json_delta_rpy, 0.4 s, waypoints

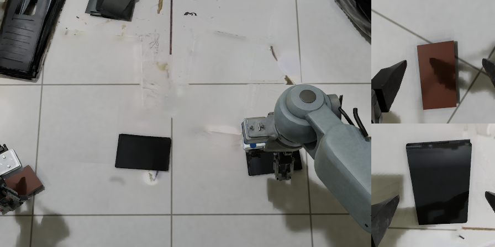R 374 -159 32, 0 0 -100, 99 14 0, 99. L 278 375 65, 17 -26 -95, -83 -56 1, 84. Camera 102 18 1187, 27 2 -96, 6 -100 0

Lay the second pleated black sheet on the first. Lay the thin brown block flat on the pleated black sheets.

{"right": {"position": {"x": -0.1, "y": 0.1, "z": 0.0}, "rotation": {"roll": 0.0, "pitch": 0.1, "yaw": 0.0}, "grip": 0.97}, "left": {"position": {"x": -8.2, "y": 26.6, "z": -7.5}, "rotation": {"roll": 1.8, "pitch": 1.4, "yaw": 1.5}}}
